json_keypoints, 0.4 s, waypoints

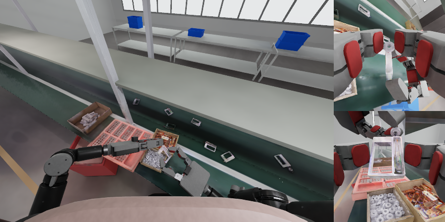R 347 11 235, 60 78 16, 80 -61 -3, 33. L 398 34 282, 38 -83 -41, -48 -55 68, 22. Base. Camera 80 2 879, 69 -1 -73, 0 -100 1
{"right": {"points": [274.9, -83.1, 216.1, 326.1, 26.7, 236.3, 368.1, -5.3, 234.6]}, "left": {"points": [353.1, 133.3, 330.8, 388.1, 21.9, 296.2, 408.6, 45.2, 267.5]}, "base": [0.0, 0.0, 0.000]}

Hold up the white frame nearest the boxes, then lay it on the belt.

{"right": {"points": [274.5, -83.0, 216.0, 329.6, 23.9, 236.1, 364.3, -2.6, 234.7]}, "left": {"points": [351.6, 131.0, 327.8, 386.6, 19.6, 293.1, 407.1, 42.9, 264.5]}, "base": [0.0, 0.1, 0.000]}
